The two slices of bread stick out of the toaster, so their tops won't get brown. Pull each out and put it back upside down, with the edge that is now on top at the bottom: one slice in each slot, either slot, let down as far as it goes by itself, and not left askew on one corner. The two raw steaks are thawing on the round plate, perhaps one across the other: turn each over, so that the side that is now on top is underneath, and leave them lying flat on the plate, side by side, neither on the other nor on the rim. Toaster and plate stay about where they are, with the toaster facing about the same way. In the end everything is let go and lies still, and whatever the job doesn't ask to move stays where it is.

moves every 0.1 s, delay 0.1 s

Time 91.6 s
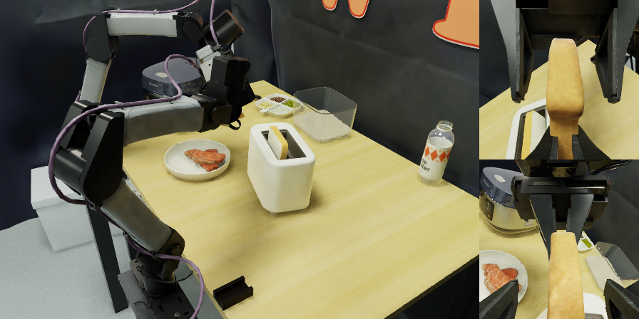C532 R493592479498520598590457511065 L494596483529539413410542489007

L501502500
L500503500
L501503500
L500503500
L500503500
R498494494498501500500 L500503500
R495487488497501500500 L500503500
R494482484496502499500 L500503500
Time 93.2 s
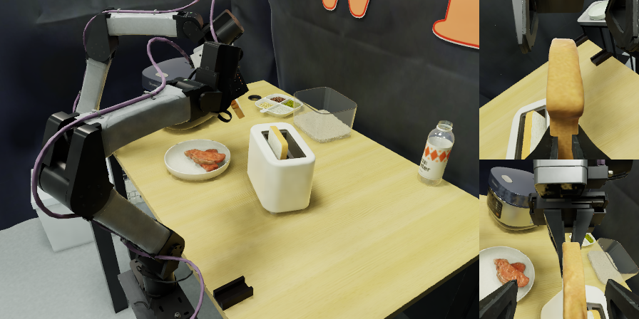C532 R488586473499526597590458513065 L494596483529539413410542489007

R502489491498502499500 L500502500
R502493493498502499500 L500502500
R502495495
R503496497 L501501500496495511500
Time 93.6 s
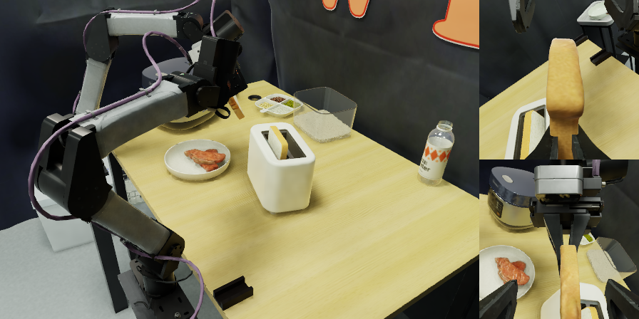C532 R488584471499527596590458513065 L494597483529539413410541489007

R503495497 L501500500492490523500
R504495497 L500499500486483540500
R504494497 L500499500482478553500
R504494498 L500498500478474561500
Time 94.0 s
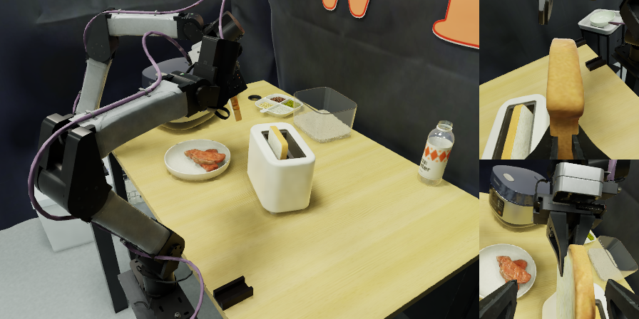C532 R488585471499527596590458513065 L494598483529539413404512474007

R504493498 L500497500477472566500
R504493498 L499495500476471568500
R504494498 L499495500476470568500
R504494498 L499495500475470569500
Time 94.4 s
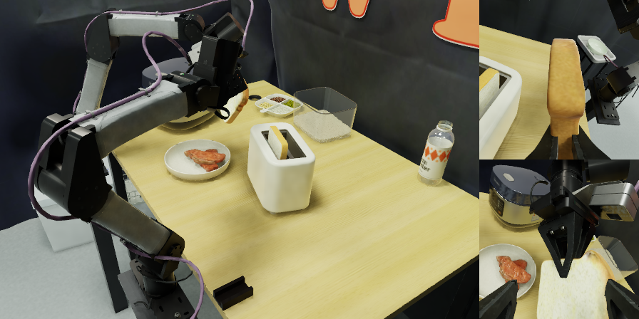C532 R488585471499527596590458513065 L495599484528539412429448454007

R504494498 L499494500475470569500
R504494498 L499494500475470569500
R504494498 L499494500476470568500
R504495498 L499494500476470568500
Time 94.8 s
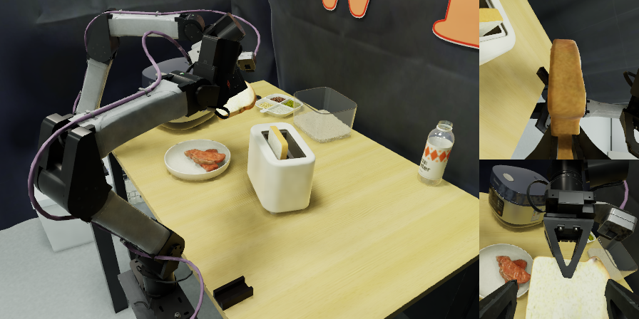C532 R488584471499527596590458513065 L495599484529538412494409458007

R503497499 L499494500476470568500
L499494500475470568500
L499494500475470568500
L499494500478474561500
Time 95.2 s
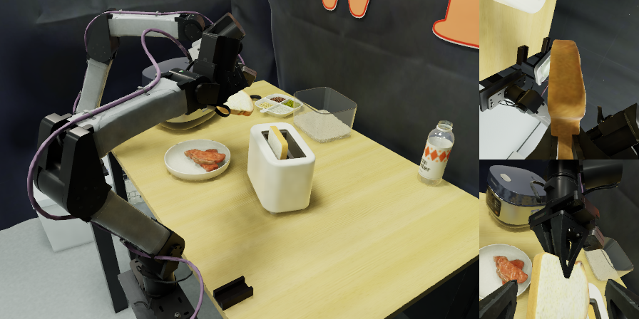C532 R489583470500527596589457512065 L494599484529538412562422487007

L499493500481477553500
L499493500487484535500
L499493500492491521500
L499493500496495510500
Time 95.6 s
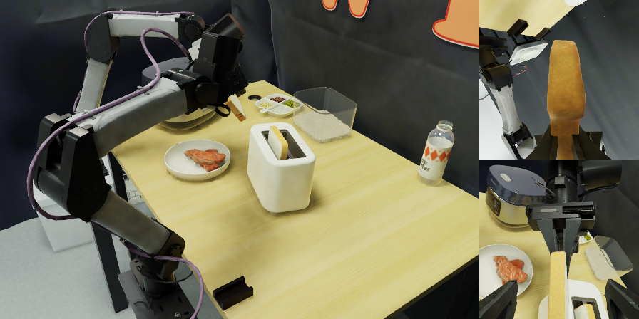C532 R489583470501527596589457512065 L494599483529538412588454510007

L499493500498498504500
L499493500
L499493500
L499493500
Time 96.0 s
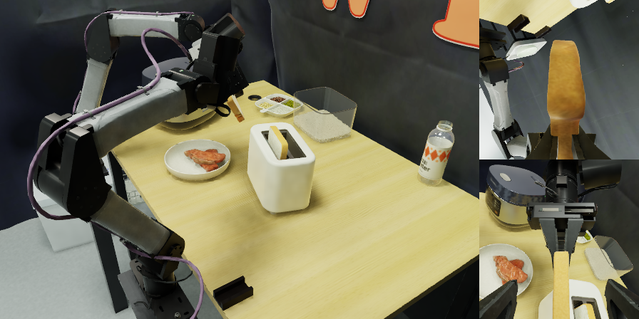C532 R489583470501527596590457512065 L494599483529538412590458512007

L499493500
L499494500
L499495500
L499497500
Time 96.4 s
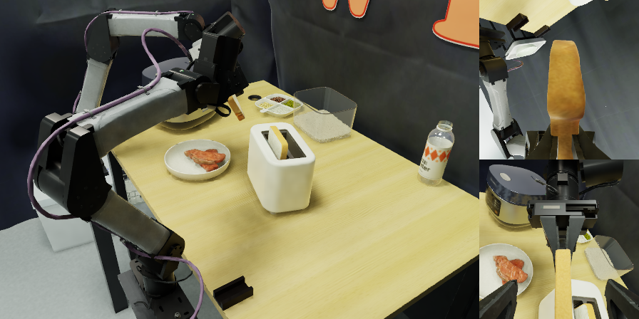C532 R489583470501527596590457512065 L494598483530538412590458512007

L499498500
L499498500
L499498500
L499498500
L499498500
L499498500
L499498500
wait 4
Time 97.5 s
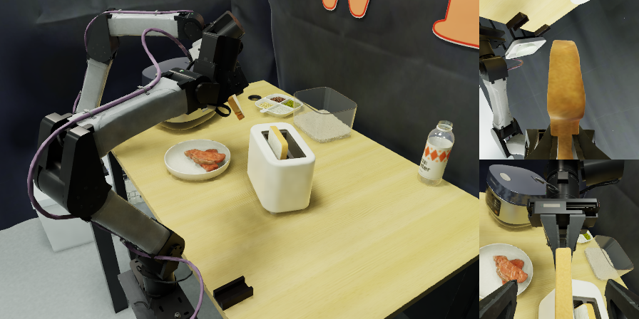C532 R489583471501528596590457512065 L494597483529538412590458512007

hold
R503506504
R506511509
R508516513
R508520515
R505517511
R504513510
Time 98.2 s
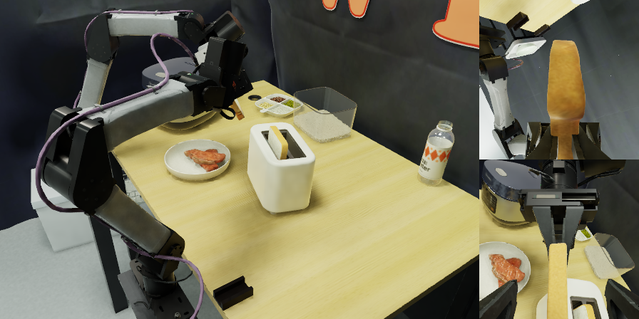C532 R492588474501529596590458511065 L494597483529538412590458512007

R502510509
R501511510
R499512508
R498512508
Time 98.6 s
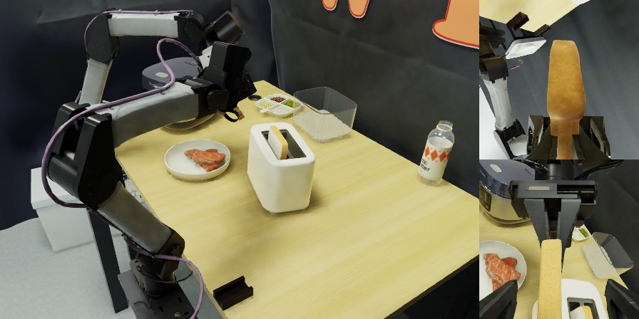C532 R494589476502528596589456511065 L494597483529538412590458512007

R498511507
R499512508
R499513509
R498512507
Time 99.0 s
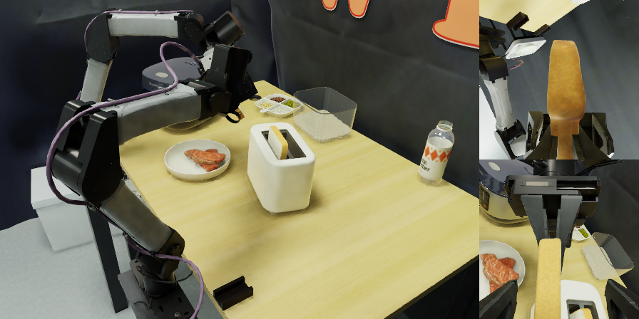C532 R495591478502527596589456511065 L494597483529538412590458512007

R497510505
R496507503
R496507503
R496508502
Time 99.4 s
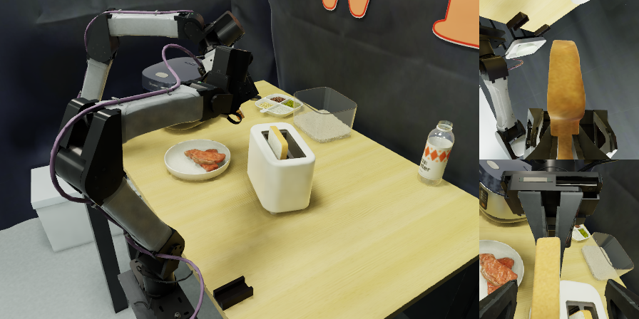C532 R495591478502527596589455510065 L494597483529538412590458512007

R496508502
R495508502
R495508502
R495508502
R496508502
R496508502
R496508502
R496508502
R496508502
R496507502
